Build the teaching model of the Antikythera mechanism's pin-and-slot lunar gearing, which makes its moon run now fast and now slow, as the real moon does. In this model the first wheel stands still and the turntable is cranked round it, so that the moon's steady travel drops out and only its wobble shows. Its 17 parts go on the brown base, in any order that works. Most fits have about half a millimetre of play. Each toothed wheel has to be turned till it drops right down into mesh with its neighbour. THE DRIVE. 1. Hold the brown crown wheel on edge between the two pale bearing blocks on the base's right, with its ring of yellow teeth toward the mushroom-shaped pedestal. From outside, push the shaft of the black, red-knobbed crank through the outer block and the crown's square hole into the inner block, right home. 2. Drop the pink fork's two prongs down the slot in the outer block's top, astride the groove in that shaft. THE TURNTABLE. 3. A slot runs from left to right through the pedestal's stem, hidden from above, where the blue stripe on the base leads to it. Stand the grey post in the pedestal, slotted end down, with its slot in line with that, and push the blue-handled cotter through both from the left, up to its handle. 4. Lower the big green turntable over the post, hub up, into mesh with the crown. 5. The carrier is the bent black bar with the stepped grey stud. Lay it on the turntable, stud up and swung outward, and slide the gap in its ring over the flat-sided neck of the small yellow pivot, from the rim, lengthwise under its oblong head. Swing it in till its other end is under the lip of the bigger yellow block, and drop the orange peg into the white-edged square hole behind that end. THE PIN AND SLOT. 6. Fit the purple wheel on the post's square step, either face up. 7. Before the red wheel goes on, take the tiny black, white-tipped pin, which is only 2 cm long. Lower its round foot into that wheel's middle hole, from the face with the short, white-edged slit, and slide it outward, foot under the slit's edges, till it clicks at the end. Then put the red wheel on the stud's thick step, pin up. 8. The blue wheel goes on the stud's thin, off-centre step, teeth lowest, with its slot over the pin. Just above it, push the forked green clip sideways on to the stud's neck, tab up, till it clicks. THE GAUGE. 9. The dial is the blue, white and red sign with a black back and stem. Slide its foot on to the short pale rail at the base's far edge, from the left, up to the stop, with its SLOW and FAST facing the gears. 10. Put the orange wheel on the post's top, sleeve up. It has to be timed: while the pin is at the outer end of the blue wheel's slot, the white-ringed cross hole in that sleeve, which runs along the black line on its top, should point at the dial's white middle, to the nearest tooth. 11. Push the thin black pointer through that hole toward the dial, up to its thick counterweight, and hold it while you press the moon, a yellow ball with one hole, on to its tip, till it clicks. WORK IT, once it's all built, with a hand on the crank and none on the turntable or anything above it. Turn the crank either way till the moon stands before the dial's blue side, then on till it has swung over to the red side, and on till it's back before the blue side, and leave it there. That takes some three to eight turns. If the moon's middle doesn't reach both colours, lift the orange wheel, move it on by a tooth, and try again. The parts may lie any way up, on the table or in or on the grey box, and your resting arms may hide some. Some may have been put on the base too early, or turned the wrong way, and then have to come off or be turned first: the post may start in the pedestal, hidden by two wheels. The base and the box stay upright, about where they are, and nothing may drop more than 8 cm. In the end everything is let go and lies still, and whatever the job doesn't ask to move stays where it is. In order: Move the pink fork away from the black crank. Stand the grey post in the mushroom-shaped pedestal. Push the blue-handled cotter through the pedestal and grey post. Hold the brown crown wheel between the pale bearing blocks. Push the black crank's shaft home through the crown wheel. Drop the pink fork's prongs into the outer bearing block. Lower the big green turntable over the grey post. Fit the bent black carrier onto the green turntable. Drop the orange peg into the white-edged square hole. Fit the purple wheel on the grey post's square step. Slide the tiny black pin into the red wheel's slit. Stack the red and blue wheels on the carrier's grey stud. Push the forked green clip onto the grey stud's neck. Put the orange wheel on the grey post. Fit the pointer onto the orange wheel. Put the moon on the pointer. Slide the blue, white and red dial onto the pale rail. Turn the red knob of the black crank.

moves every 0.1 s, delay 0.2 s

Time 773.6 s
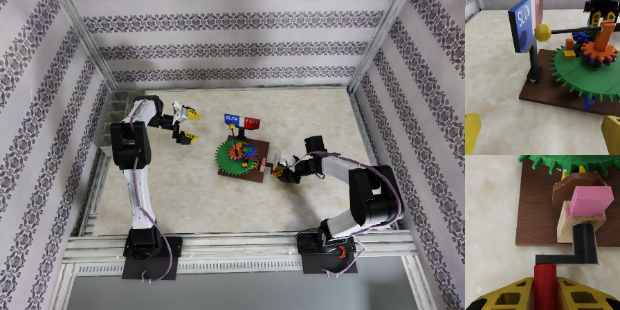C560 R538727357427566514520501598015 L464707397595531499499500400089

R506484524
R506497525501499500500
R506504525
R505512523
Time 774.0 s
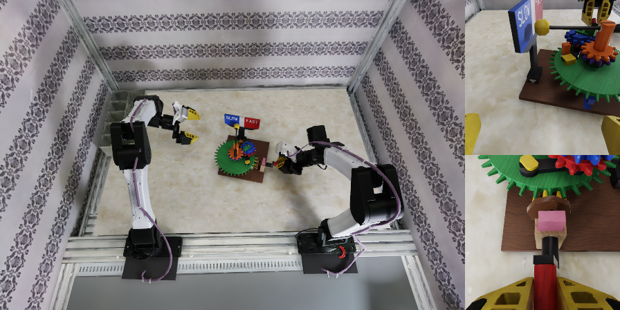C560 R539721364428568515521501598015 L464707397595531499499500400089

R504518520
R502524512
R501528507
R498530497
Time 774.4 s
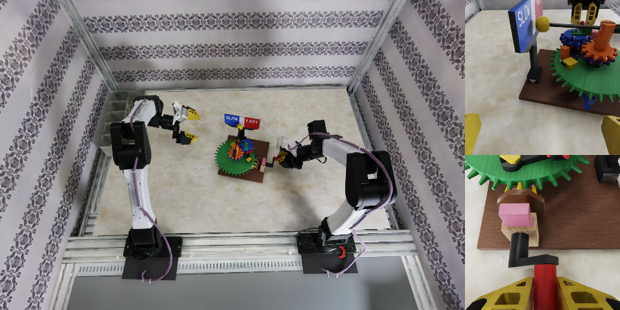C560 R541726370427567514521502598015 L464707397595531499499500400089

R496532489
R494528480
R493524473
R491515468
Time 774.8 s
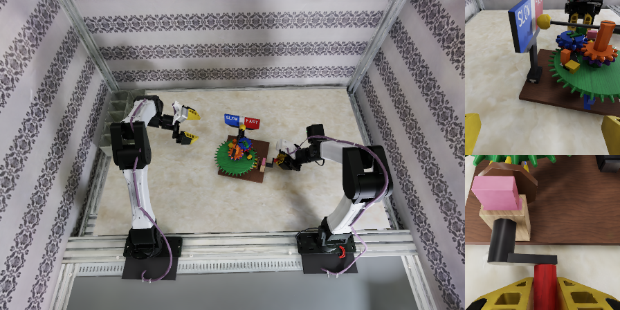C560 R541733370427566517521497598015 L464707397595531499499500400089

R491507465497499499500
R492499472
R494490479
R495485482500500498500
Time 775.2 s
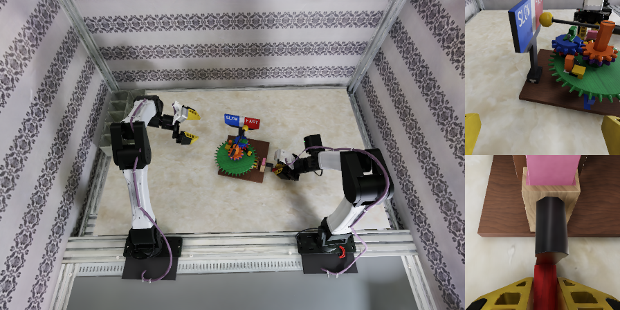C560 R539736361426566514520501598015 L464707397595531499499500400089

R496484486
R497484492
R499491497
R499496499
